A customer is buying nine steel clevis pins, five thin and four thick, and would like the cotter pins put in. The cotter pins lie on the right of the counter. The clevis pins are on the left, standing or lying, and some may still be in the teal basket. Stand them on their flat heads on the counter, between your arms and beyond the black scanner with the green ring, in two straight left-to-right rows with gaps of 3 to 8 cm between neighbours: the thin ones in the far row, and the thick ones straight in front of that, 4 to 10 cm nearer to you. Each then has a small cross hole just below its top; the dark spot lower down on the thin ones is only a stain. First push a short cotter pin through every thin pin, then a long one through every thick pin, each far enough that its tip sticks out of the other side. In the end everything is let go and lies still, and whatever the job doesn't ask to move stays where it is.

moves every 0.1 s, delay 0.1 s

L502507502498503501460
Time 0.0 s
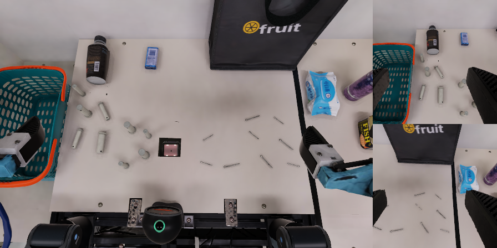C573 R565590273499564577600497503096 L424587277501560580600500499096

L505515503495506502460
L510527506491511504460
L514536509488514505476
L515544511486516505488
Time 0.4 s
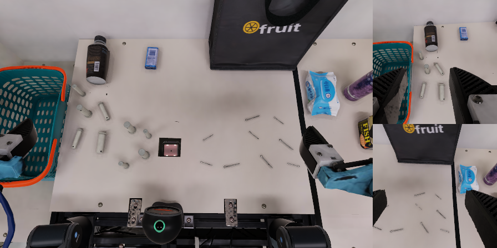C573 R565590273499564577600497503096 L426592278503564577600503493046

L515546511485517506500
L513533508490514504500
L512532508491513503500
L514534509491514503500
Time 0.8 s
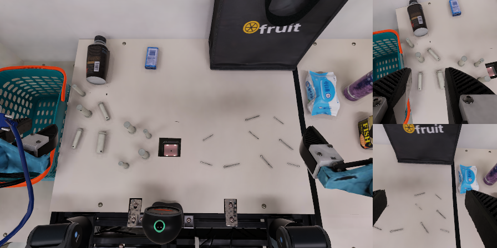C573 R565590273499564577600497503096 L429605280510575565597508476039

L512530510492512502500
L513532510492513503500
L515535510492515503500
L514531509493513502500
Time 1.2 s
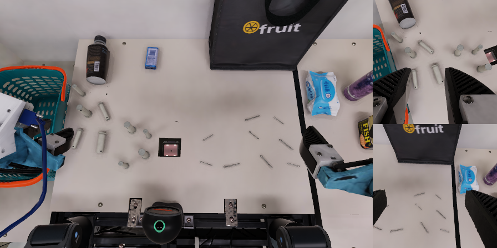C573 R565590273499564577600497503096 L432616282515582555592508462039

L514534509493514502500
L515536509493515502500
L514533509494514502500
L515536508493514502500
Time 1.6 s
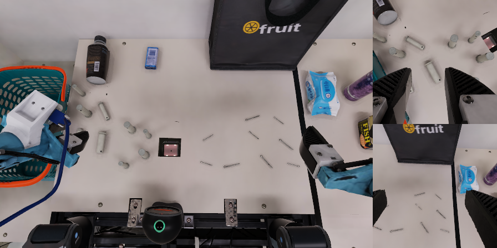C573 R565590273499564577600497503096 L436627284520588544584507447039

L515539508493514501500
L514534507494513501500
L514533506495512501500
L513530505496511501500
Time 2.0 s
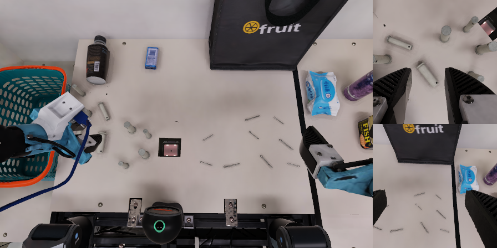C573 R565590273499564577600497503096 L440639286523591533575504434039

L512528505497510500500
L511524504497509500500
L510520503498507500500
L508517503498506500500
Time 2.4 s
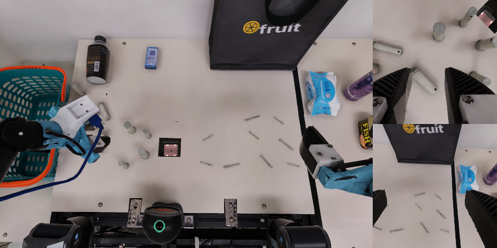C573 R565590273499564577600497503096 L443648287525593527568503426039

L507514502498504499500
L506512502498503499500
L507511501498503499500
L506511501499503499500
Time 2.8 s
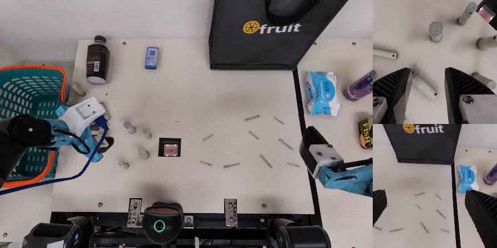C573 R565590273499564577600497503096 L444651287526594524564502423039

L506511501499503500500
L506510500498503500500
L505507500
L504505500
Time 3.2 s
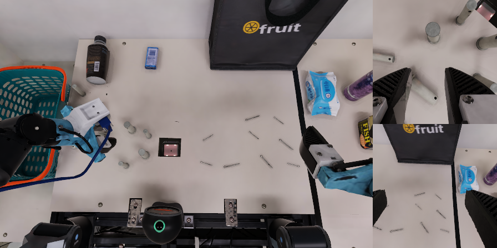C573 R565590273499564577600497503096 L445654287526594522562502421039

L503503500
L503503501
L503502501
L503502500
L502501501
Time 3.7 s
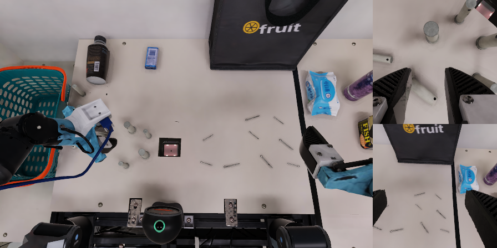C573 R565590273499564577600497503096 L445655287526594521561501421039

L502501501
hold
hold
hold
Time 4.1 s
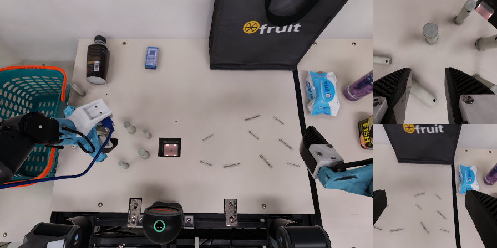C573 R565590273499564577600497503096 L446655287527594521561501421039

hold
L506504504
L513508508500500499500
L518510513
L519509515
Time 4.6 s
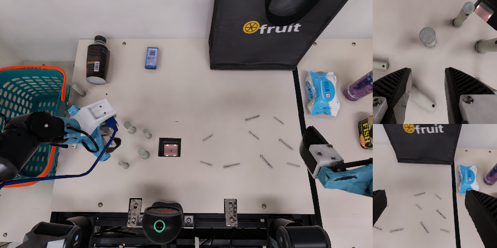C573 R565590273499564577600497503096 L448657288527594520559500420039

L517507515
L514505513
L511503511
L509501510
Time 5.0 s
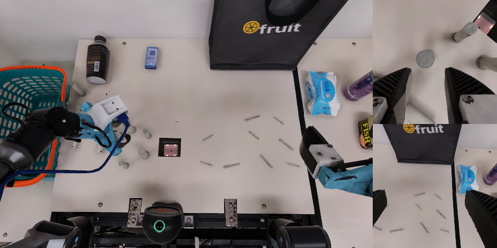C573 R565590273499564577600497503096 L453660292527594520559500420039

L508501509
L505500507
L505500507
L505500507
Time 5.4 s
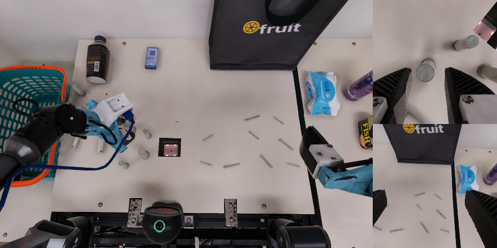C573 R565590273499564577600497503096 L456661294528594520560500420039

L506501507
L503500506
L501499504
L500498504
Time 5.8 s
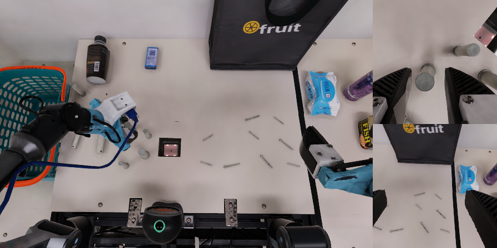C573 R565590273499564577600497503096 L458662295528594520560500420039

L500498503
L500498503
L499498503
L499498502
L499499502
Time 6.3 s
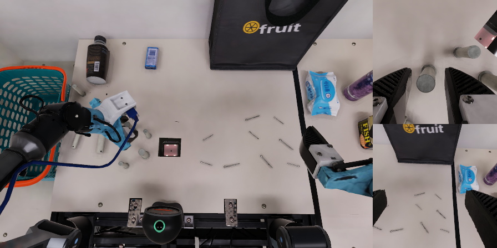C573 R565590273499564577600497503096 L458662296528594521560500420039

hold
hold
hold
hold
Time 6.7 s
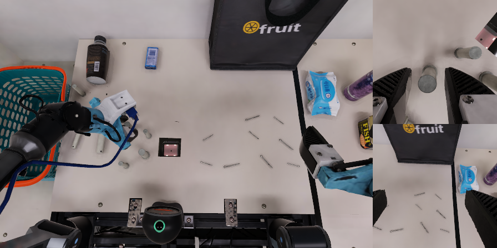C573 R565590273499564577600497503096 L458662296528594521561500420039

L500500500500499499461
L500500500500499499461
L500500500500499500476
L500500499500500500481
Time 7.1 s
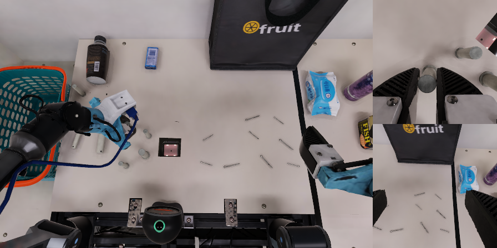C573 R565590273499564577600497503096 L458662296528594521561500420019

L500500499500500499481
L500500499500500500481
L500489499
L500479498
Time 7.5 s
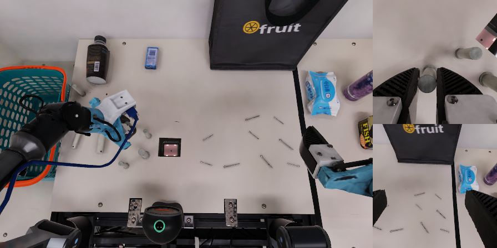C573 R565590273499564577600497503096 L458662296528594521561500421019

L505465490500505501490
L510454483502511502490
L520455474502517503490
L526461468502521504490
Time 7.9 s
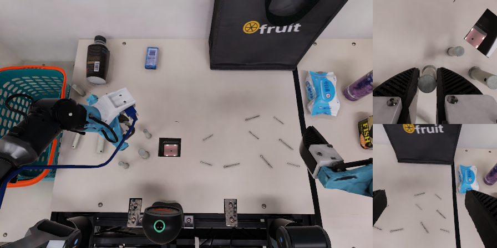C573 R565590273499564577600497503096 L460653293528594520556501417019

L532473468501521502490
L535482472501520501490
L530488479501516500490
L531494481501515499490
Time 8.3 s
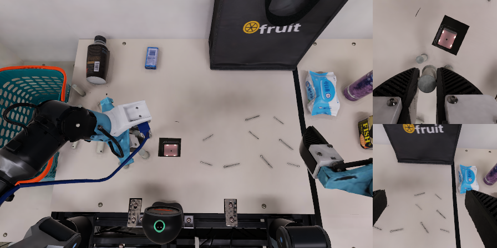C573 R565590273499564577600497503096 L470645284529595514536502407019

L534499481500516499490
L536502481500516499490
L538507481499515498490
L539510482499515498490
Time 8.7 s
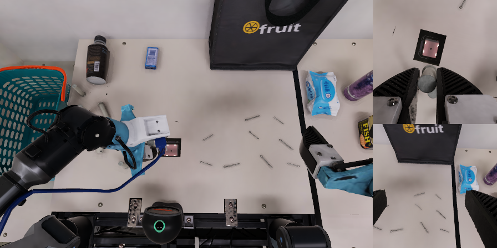C573 R565590273499564577600497503096 L480646277531595508520502402019

L535511485500513497490
L531513487500511497490
L527515490500509498490
L522516491500507498490
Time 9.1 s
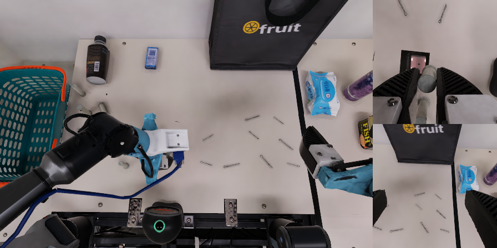C573 R565590273499564577600497503096 L490651272534594502507500400019

L514511493500505499490
L509510496500503499490
L506510497
L505512498
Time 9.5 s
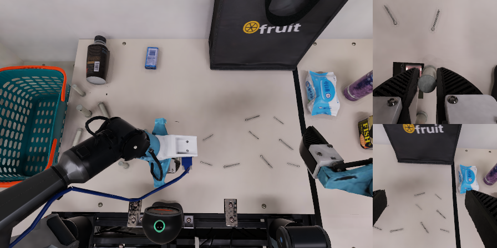C573 R565590273499564577600497503096 L494655270534594501502500400019

L504511498
L504508498
L503507498
L503507498
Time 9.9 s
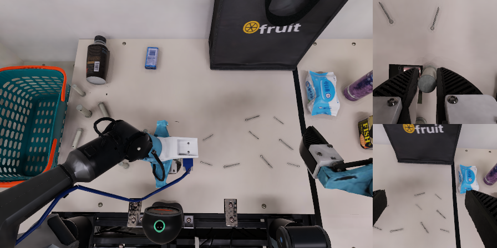C573 R565590273499564577600497503096 L495659270534594500502500400019

L503508498
L503506498
L503503499
L502501498
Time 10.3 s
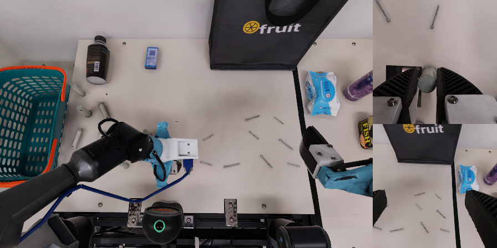C573 R565590273499564577600497503096 L495662270534594500502500400019

L502500498
L502500498
L502499498
L502499499
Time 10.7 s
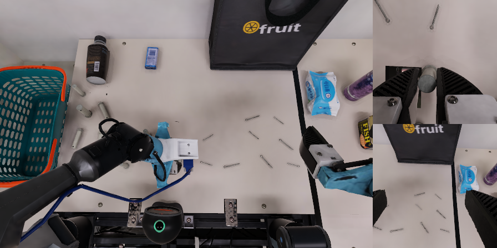C573 R565590273499564577600497503096 L495662270534594500502500400019

hold
hold
hold
L500500500500501500520
L500500500500501500520
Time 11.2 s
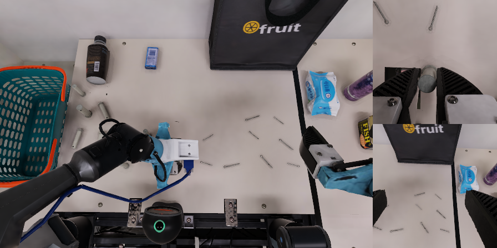C573 R565590273499564577600497503096 L496662270535594500501500400020

L500500500500500500516
hold
hold
hold
